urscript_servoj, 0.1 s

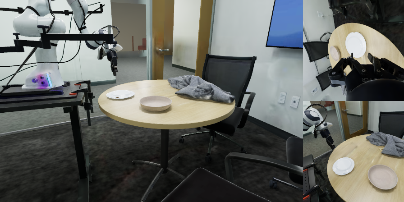R joints 90 32 -52 -139 -13 139 39, 397 145 137, 8 -61 -79, -12 78 -61, 60. Camera 326 -1248 415, 22 91 -34, 97 -24 0
servoj([1.5667, 0.5529, -0.9016, -2.4195, -0.2193, 2.4235, 0.6841])
rq_move(81)

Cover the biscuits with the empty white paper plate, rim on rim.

halt
